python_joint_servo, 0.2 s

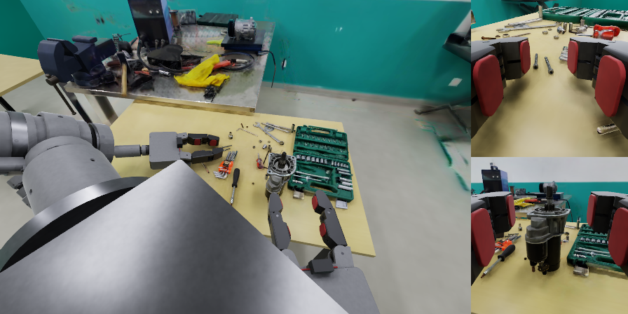R joints 114 -74 -14 101 -80 -53 -77, 430 130 202, 66 75 4, 75 -66 -1, 106. L joints -51 -53 58 -74 -143 66 113, 516 560 36, 85 -48 -21, -50 -87 -4, 59. Torso joints 476. Base. Head 46 48. Camera 118 44 690, 47 48 -75, 71 -70 0
right.servo_j([1.984, -1.299, -0.242, 1.768, -1.393, -0.926, -1.351])
right.gripper.move(0.106)
left.servo_j([-0.898, -0.925, 1.009, -1.284, -2.487, 1.157, 1.981])
left.gripper.move(0.059)
torso.move(0.476)
base.move(0.000, 0.000, 0.000)
head.move(0.798, 0.843)

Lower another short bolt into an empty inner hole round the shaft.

right.gripper.move(0.105)
left.servo_j([-0.905, -0.926, 1.016, -1.284, -2.485, 1.153, 1.981])
left.gripper.move(0.054)
